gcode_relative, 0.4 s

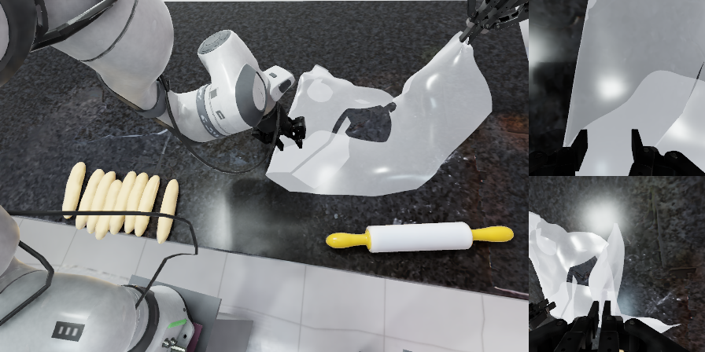R 680 -234 235, -23 34 -91, -12 -94 -32, 9. L 483 107 30, 3 -34 -94, 10 -93 34, 50. Camera 78 -15 717, 39 22 -89, 24 -96 -13

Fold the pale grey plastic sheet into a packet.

T1 G91 G1 X6.9 Y49.1 Z1.1 A3.8 B-0.4 C-3.8 S0.0
T2 G91 G1 X0.3 Y-0.1 Z0.2 A0.0 B0.0 C0.0 S49.8
